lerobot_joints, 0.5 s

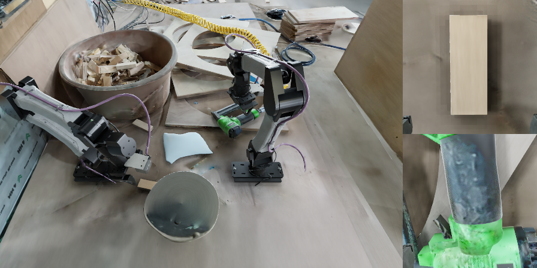R joints 16 84 65 -70 8 81, 245 -262 137, 6 -13 -99, -90 -43 1, 77. L joints -111 46 30 -52 -3 -9, -55 139 92, -8 -37 -93, -98 20 0, 67. Camera -442 -95 793, 63 1 -77, 1 -100 0
{"right_j1.pos": 16.4, "right_j2.pos": 84.4, "right_j3.pos": 65.2, "right_j4.pos": -70.0, "right_j5.pos": 8.0, "right_j6.pos": 80.8, "right_grip.pos": 86, "left_j1.pos": -111.0, "left_j2.pos": 46.2, "left_j3.pos": 29.7, "left_j4.pos": -51.6, "left_j5.pos": -3.4, "left_j6.pos": -8.8, "left_grip.pos": 75}

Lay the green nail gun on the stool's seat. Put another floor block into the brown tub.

{"right_j1.pos": 11.5, "right_j2.pos": 88.5, "right_j3.pos": 55.2, "right_j4.pos": -56.0, "right_j5.pos": 1.5, "right_j6.pos": 75.4, "right_grip.pos": 87, "left_j1.pos": -110.2, "left_j2.pos": 50.4, "left_j3.pos": 22.6, "left_j4.pos": -40.6, "left_j5.pos": -3.1, "left_j6.pos": -8.1, "left_grip.pos": 76}
